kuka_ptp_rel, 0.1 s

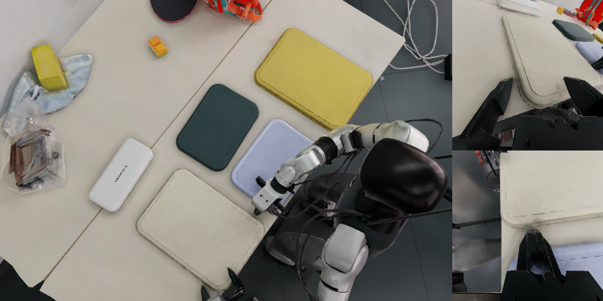R joints -44 -4 52 -6 20 60 17, 191 142 11, 7 73 -68, 98 -17 -7, 0. L joints 16 55 16 37 -53 -3 -65, 179 354 22, 79 -44 -44, -32 -89 31, 83. Camera 193 290 1217, 14 -19 -97, -82 -57 0

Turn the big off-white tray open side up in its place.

R: PTP_REL {A1 -0.15, A2 0.04, A3 0.23, A4 0.11, A5 -0.16, A6 -0.11, A7 -0.02}
L: PTP_REL {A1 0.09, A2 0.08, A3 -0.04, A4 -0.17, A5 -0.03, A6 0.15, A7 -0.17}
